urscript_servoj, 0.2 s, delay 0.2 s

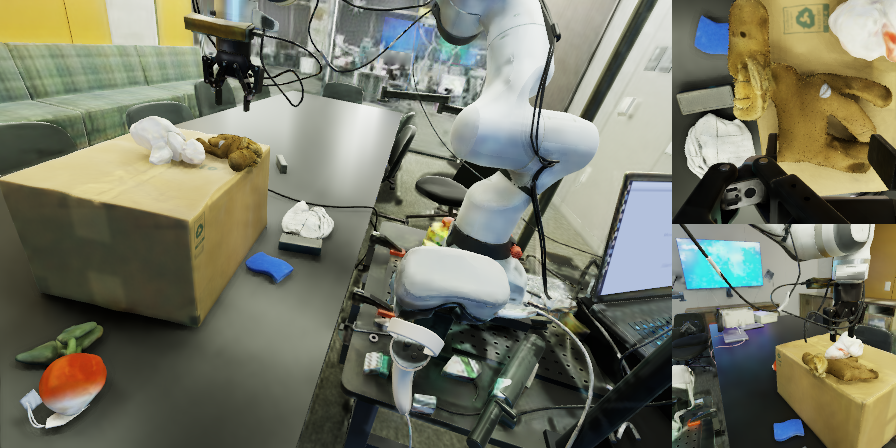R joints -72 44 82 -101 -42 105 107, 621 -58 389, 1 3 -100, 100 5 1, 68. Camera 179 664 566, 17 -86 -49, -95 -28 15
servoj([-1.2495, 0.7634, 1.4398, -1.7589, -0.7266, 1.8292, 1.8603])
rq_move(61)

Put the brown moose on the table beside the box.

servoj([-1.2831, 0.7537, 1.4493, -1.7563, -0.7358, 1.8030, 1.7954])
